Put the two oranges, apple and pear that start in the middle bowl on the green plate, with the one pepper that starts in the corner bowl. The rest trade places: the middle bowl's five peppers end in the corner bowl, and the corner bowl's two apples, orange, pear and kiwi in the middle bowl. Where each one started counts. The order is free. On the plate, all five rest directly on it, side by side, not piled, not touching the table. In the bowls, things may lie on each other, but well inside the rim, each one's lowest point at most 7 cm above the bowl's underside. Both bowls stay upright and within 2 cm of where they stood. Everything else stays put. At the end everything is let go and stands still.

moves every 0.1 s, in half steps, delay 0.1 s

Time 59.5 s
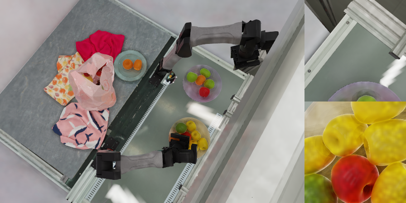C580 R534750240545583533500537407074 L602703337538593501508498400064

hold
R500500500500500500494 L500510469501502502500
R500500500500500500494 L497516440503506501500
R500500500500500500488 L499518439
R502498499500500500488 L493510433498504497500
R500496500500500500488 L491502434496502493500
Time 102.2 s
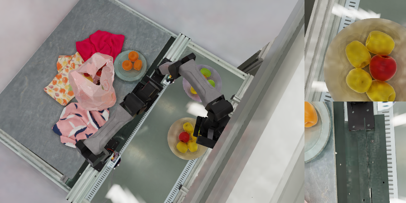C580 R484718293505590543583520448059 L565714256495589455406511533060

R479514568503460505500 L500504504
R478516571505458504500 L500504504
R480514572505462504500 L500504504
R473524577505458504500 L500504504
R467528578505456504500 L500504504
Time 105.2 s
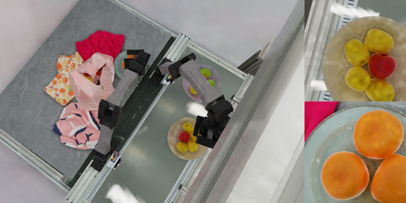C580 R471753341471583547596525515059 L565714257495590456406511533060

R493512504
R493512504
R493512504
R493512504
R493512504
R493512504
R493512504
R495512503
R496512505
R499510503
R504508502
R504506502
R504506502
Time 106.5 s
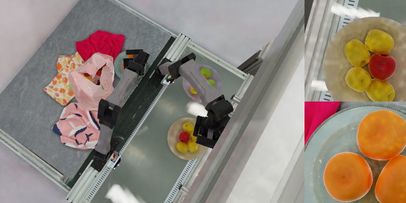C580 R470753341471584546596525516059 L565714257495590456406511533060

R504506502
R504506502
R504506502
R504506502
R504506502
R504506502
R504506502
R504506502
R504502502
R502498503
R502494503
R502494503
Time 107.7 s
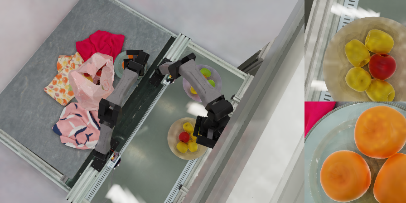C580 R470755341471584545596525515059 L565714257495590456406511533060

R502492503502500499515 L489520505510490505500
R502492503502500499515 L479536511519480512500
R507464496504500500511 L470544512524470516500
R514434489506500498500 L461544513525464517500
R515428486506498498500 L461534510520470513500
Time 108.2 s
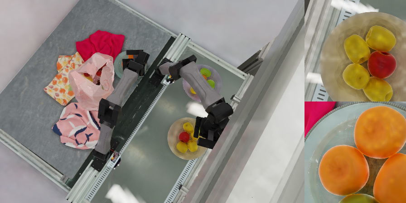C580 R470754341471584545596525515074 L564717257496592461403506525060

R514410470506498498500 L458530512520466513500
R518402450 L457536515523462514500
R516408447 L461536517523466514500
R518394434506498501500 L460540516523468514500
R515388427509498499500 L461540517522468512500
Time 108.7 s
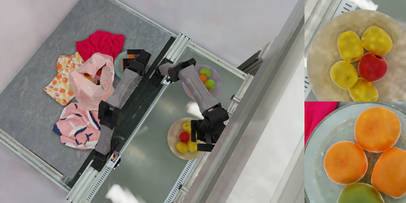C580 R472748338471585545596525514074 L559720257497594467400499507060

R509386414508496502500 L460540516524466511500
R504388405508496502500 L459538514524464511500
R499396406507494503500 L461536513523464509500
R496404408507494503500 L459536514523464509500
R492424427505494504500 L467532516519472507500
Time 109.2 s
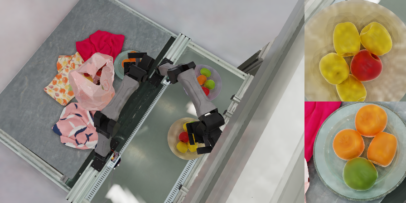C580 R476732326474584548597522513074 L553724258498597475401494487060

R497422431506496501500 L467532516519474507500
R505416433507498496500 L466532514519472507500
R514404429509502492500 L465534513520470506500
R514404437510502489500 L467532511519474504500
R519398433512504485500 L466534514519474504500
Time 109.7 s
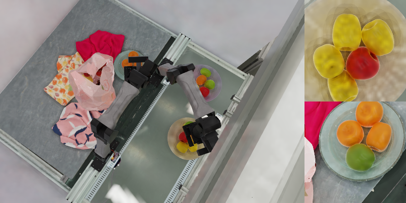C580 R479723317476584549597520512074 L550726258500598480405494471060

R522400427511506484500 L465536515519472504500
R529402415508508483500 L465536515521468503500
R526414425506508484500 L470532512518474503500
R521424413504508483500 L471534507515472502500
R512436403499508484500 L472538504514470500500
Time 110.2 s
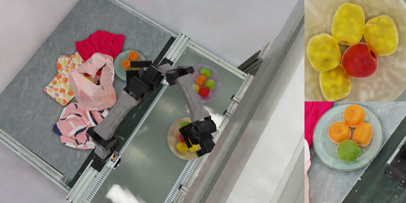C580 R486711309485582555599513507074 L545729258501599487410495456060

R509440388496510486500 L470542498514466500500
R504454405495508489500 L475536494512474500500
R497464402495508492500 L478544495512476500500
R488470399495508492500 L478550500511476498500
R486470385494508490500 L477558501513474499500
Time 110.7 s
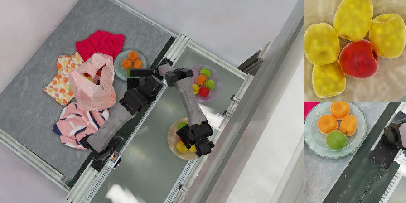C580 R489703296496583556600505500074 L542734258503600494418499443060

R488466403496506490500 L481550496509480499500
R484466404497506488500 L486552490503486498500
R477476401495506489500 L492560491501492497500
R473482387492508488500 L493568493
R479480407495506489500 L494554490
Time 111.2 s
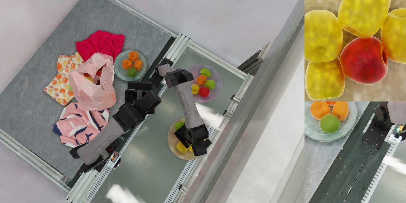C580 R489699280504584554600500493074 L539742259503600501424503435060

R476482406494508487500 L496546486
R472490404492508488500 L496542486
R470496389491510489500 L494548490
R474492410494508490500 L493540493
R472494411491508489500 L495524492
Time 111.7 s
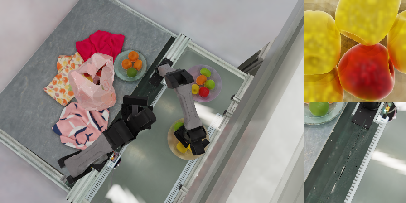C580 R487697264514585551599493485074 L539748259503600501424503435060

R468500409488508489500 L495510492
R467508393485514488500 L494502494496500500500
R468504412489510490500 L494502494
R470502412486512490500 L494502494
R474504410484512489500 L494502494
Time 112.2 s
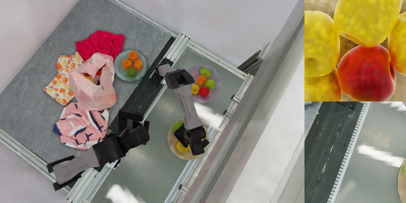C580 R485697250525585546596484476074 L540749259503600501424503435060

R476512395478518488500 L494502494
R474508417483512492500 L494502494
R486500421483512487500 L494502494
R501496419480516484500 L495502496
R507496415480518484500 L496500498
